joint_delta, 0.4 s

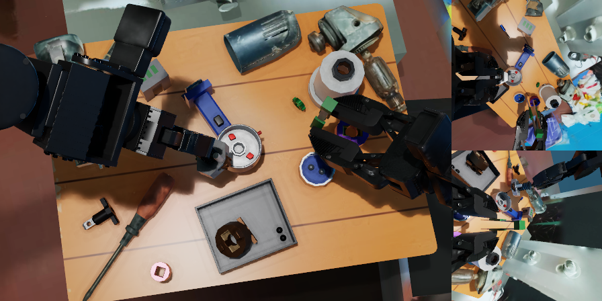R joints -17 -61 48 -113 -41 12 14, 414 -97 137, 44 74 -51, 86 -51 1, 27. L joints -99 52 -120 -113 138 30 28, 367 84 171, 9 -43 -90, -31 -87 38, 7. Camera 192 28 1016, 19 1 -98, 7 -100 0

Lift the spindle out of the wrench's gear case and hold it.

R500500500500500500500499 L504474520623321678237493
